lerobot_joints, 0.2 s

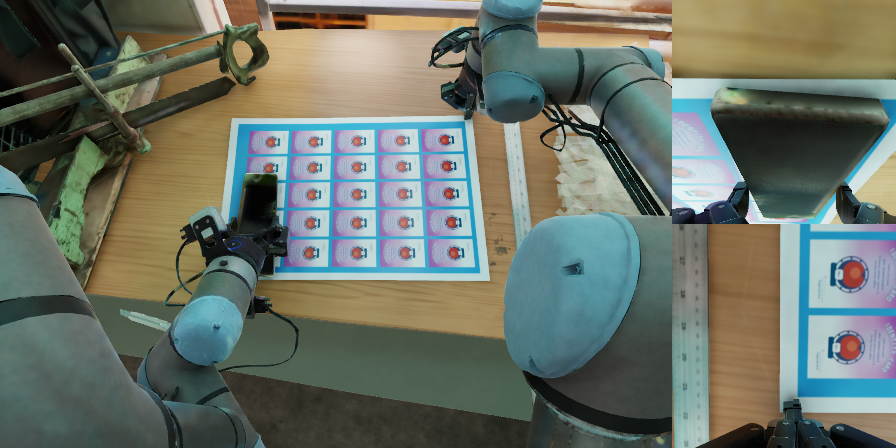R joints 94 -43 71 -123 -90 -1, 774 -142 16, 10 1 -99, -10 100 0, 0. L joints 43 -59 150 -217 -53 -39, 498 232 25, 76 8 -64, -10 100 0, 71. Camera 196 6 802, 37 10 -92, 12 -99 -6
{"right_j1.pos": 93.8, "right_j2.pos": -42.9, "right_j3.pos": 70.8, "right_j4.pos": -123.4, "right_j5.pos": -89.8, "right_j6.pos": -0.9, "right_grip.pos": 0, "left_j1.pos": 43.3, "left_j2.pos": -59.5, "left_j3.pos": 150.5, "left_j4.pos": -216.6, "left_j5.pos": -52.8, "left_j6.pos": -39.1, "left_grip.pos": 81}

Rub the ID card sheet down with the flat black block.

{"right_j1.pos": 93.8, "right_j2.pos": -42.9, "right_j3.pos": 71.0, "right_j4.pos": -123.3, "right_j5.pos": -89.8, "right_j6.pos": -0.9, "right_grip.pos": 0, "left_j1.pos": 40.5, "left_j2.pos": -60.2, "left_j3.pos": 149.1, "left_j4.pos": -212.4, "left_j5.pos": -51.4, "left_j6.pos": -42.4, "left_grip.pos": 35}
